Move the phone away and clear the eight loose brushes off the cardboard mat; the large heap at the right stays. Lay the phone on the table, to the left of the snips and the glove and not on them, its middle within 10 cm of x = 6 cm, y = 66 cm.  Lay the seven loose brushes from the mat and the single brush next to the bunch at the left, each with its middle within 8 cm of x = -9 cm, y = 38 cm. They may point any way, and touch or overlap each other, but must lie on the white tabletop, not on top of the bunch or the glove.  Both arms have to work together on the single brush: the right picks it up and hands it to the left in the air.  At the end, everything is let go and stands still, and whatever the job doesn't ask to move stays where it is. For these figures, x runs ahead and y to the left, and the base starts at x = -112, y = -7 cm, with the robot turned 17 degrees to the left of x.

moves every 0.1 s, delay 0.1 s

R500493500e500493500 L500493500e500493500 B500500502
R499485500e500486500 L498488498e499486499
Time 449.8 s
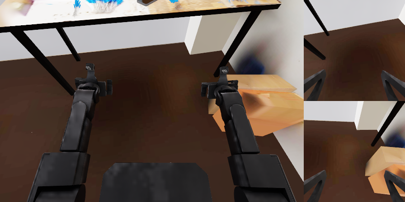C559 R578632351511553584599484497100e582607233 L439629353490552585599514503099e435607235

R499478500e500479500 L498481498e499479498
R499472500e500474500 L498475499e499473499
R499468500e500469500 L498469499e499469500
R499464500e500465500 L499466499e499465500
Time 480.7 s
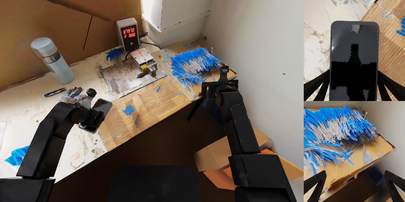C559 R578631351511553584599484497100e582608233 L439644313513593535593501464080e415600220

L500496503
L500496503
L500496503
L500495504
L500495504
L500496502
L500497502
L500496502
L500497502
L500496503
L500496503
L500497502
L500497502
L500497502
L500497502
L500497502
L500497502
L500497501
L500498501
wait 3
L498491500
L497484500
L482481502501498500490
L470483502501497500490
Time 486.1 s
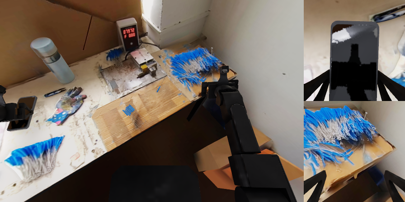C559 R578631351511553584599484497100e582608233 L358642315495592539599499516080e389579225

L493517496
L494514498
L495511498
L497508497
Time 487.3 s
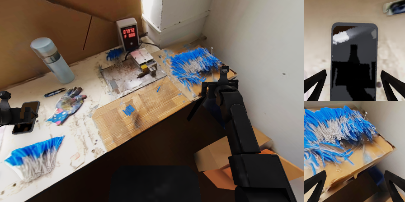C559 R578631351511553584599484497100e582608233 L355650314494592539599499517098e389579229

L502505498
L502506497
L502506497
L503506497
L502506497
L502506497
L502506497
L503506497
L503506497
L502504497
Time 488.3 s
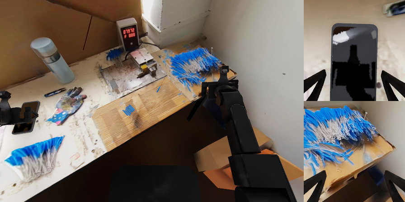C559 R578631351511553584599484497100e582608233 L355650314494592539599499517098e389579230

L501504497
L502504497
L502505497
L502505497
L502504497
L501504497
L501504497
L502505497
L502504497
L502504497
L501503498
L502503498
L501503498
L501502499
L501502498
L501502499
L501502499
L502502499
L502494499
L502486499
L513469504
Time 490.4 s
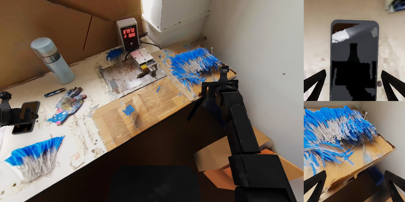C559 R578631351511553584599484497100e582608233 L356649314495593537599498516098e389579228

L522458504
L533468508503505502500
L540481511503507501500
L546494506501506499500
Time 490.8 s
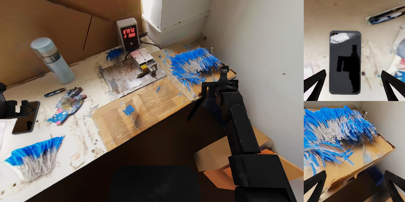C559 R578631351511553584599484497100e582608233 L365636316495593538599500514098e390580224

L531499503501504499500
L528500502500511501488
L531501502499517502488
L533501502499520502494
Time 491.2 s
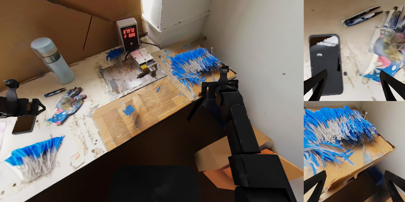C559 R578631351511553584599484497100e582608233 L377636318500592539600499501086e392582223

L528500501499520502500
L523499501499519502500
L522498502499519502500
L523499502499519502500
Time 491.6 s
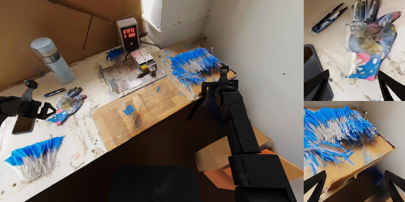C559 R578631351511553584599484497100e582608233 L389638317510593535596501472086e390580224

L523497504500519502500
L522496505500519503500
L522497504500519503500
L524496504500520502500
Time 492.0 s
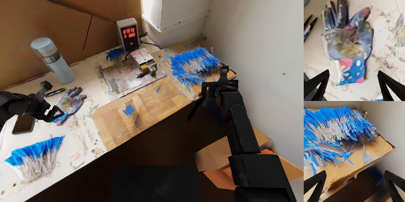C559 R578631351511553584599484497100e582608233 L399638318517593532585502447086e388578228

L523497504499519502500
L522497505500519502500
L522498505500519502500
L520500503499518502500
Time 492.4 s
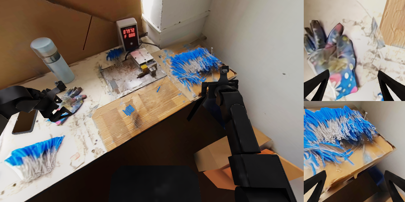C559 R578631351511553584599484497100e582608233 L410637320524594526566504425086e387576235

L520500503499518502500
L520501502499518502500
L523501503499518502500
L523502503498518502500
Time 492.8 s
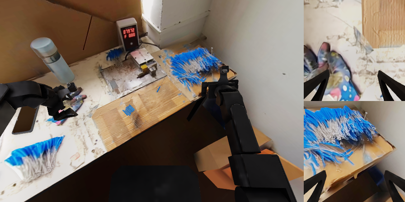C559 R578631351511553584599484497100e582608233 L417636321527595518542505409086e388575243

L527502504499518500500
L529503504499518500500
L528503503499519501500
L528501504499519500500e505490528
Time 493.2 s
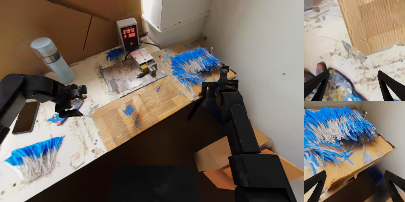C559 R578631351511553584599484497100e582608233 L427637322528595509515505401086e390574252

L529500504499518500500e503486530
L522501502499519503500
L524500502499519502500
L529499504499519501500e508485532
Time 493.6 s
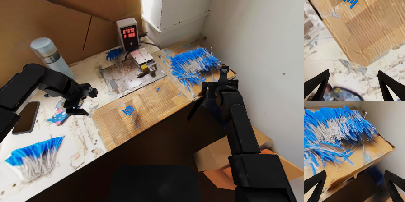C559 R578631351511553584599484497100e582608233 L435637323528596500489503401086e392570263

L535499504499521499500e509479536
L526499503500521502500
L528498502500520501500
L533500501500521501500
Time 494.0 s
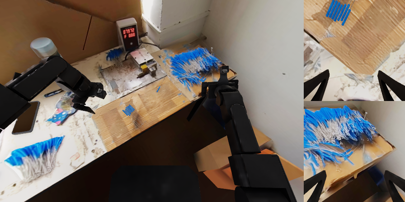C559 R578631351511553584599484497100e582608233 L445638324526596491462501407086e396563276

L534499501500521501500e518475538
L533499503500521502500e522474539
L530498502500522503500
L538503502500516501500
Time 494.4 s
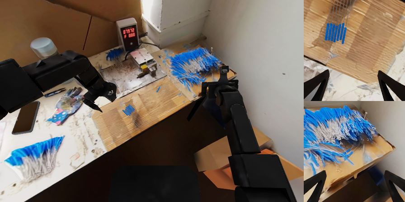C559 R578631351511553584599484497100e582608233 L456637326521596484438501421086e404556288

L537506500500511501500
L532507500499507500500
L521507502499504501500
L511503504e513493511
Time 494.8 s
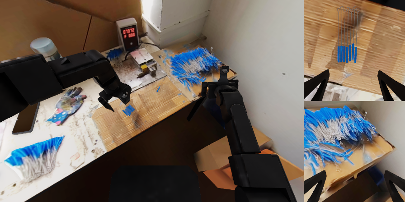C559 R578631351511553584599484497100e582608233 L469640325519596481430500429086e413556295

L508506502e510493509
L503509502
L505511499
L508509498
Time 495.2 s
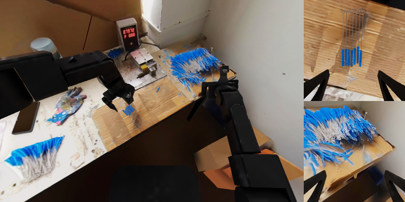C559 R578631351511553584599484497100e582608233 L471641326519596481430500429086e416555298

L506508499
L505509497
L505511495
L506511495e508501503
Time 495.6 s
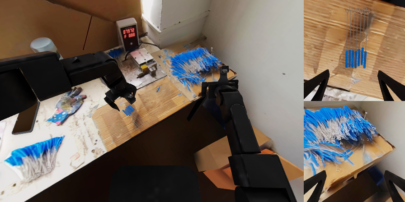C559 R578631351511553584599484497100e582608233 L473643327519596482430501429086e418555298

L504507496e506499504
L501503497
hold
L502501501
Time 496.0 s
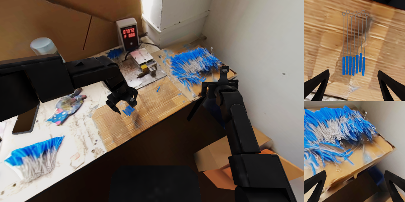C559 R578631351511553584599484497100e582608233 L474645325519596480429499429086e419556299

hold
hold
L502501500
L502501500
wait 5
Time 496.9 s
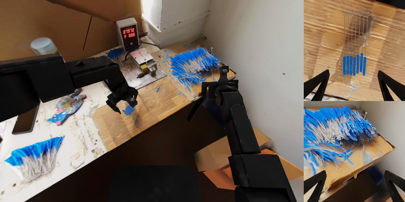C559 R578631351511553584599484497100e582608233 L474646325519596480429500429086e419556299

L501502499
L503504498
L504504497500501500500
L503504496
L501507495
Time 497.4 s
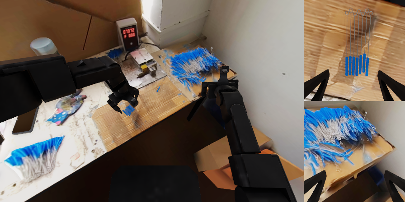C559 R578631351511553584599484497100e582608233 L475646326519597482429501430086e420557299

L501509495
L500506496
L500506497
L500507498
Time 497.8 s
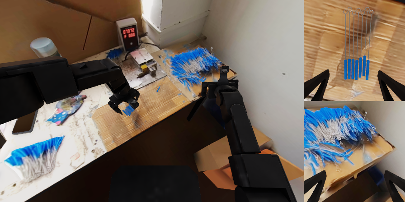C559 R578631351511553584599484497100e582608233 L475649325518597482429501430086e421558299

L500506497
L500506496
L500507497
L500506497
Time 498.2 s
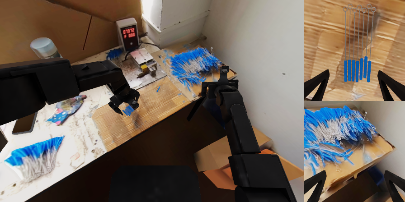C559 R578631351511553584599484497100e582608233 L475651326518597482429501430086e422558299

L500504497
L500500500
hold
L500499500
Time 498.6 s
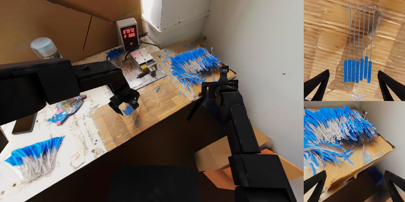C559 R578631351511553584599484497100e582608233 L475651326519596481429500430086e422558299

hold
hold
L500501499500500500460
L500501499500500500460
L500500500500500500460
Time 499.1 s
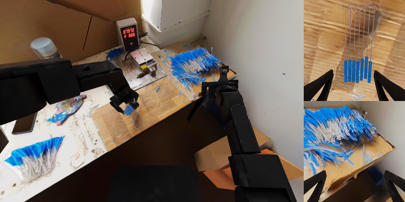C559 R578631351511553584599484497100e582608233 L475651326519596481429500430052e423558299

L500500499500500500460
L500494499500500500464
L500488499500500500466
L500479500501500499466
